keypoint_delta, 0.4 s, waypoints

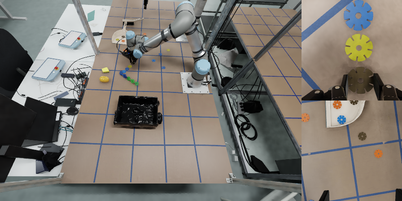R -17 644 1369, -9 99 6, 14 -5 99, 88. L -145 993 990, 0 100 0, -81 0 59, 38. Camera 1018, 4 88 48, 100 -5 0

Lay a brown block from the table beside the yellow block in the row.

L500511501504500496497500502
